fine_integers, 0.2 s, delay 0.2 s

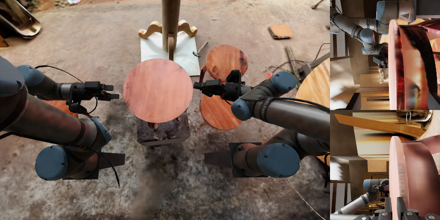R 310 -136 823, 23 97 -1, 0 -2 -100, 11. L 282 208 819, -4 -100 -2, 0 2 -100, 87. Camera 16 6 1428, 29 -1 -96, -1 -100 0
31014,-13622,82294,-15782,1777,-1836,1099,28152,20776,81936,-459,-22213,21865,8747

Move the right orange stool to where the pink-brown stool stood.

33017,-14103,81846,-15807,1778,-1722,1160,28152,20776,81936,-453,-22230,21864,8760
